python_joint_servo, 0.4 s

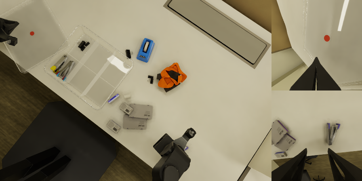R joints -50 62 73 -91 -85 -36 66, 404 -404 86, 2 0 -100, -15 -99 0, 57. L joints 7 -53 -21 92 -26 -35 -17, 431 412 53, 70 1 -71, -71 0 -70, 0. Camera 432 -232 832, 10 7 -99, 60 -80 0
right.servo_j([-0.875, 1.076, 1.277, -1.581, -1.490, -0.626, 1.147])
right.gripper.move(0.057)
left.servo_j([0.116, -0.925, -0.369, 1.603, -0.448, -0.604, -0.299])
left.gripper.move(0.000)

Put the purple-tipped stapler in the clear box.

right.servo_j([-0.834, 1.112, 1.231, -1.471, -1.503, -0.510, 1.150])
right.gripper.move(0.064)
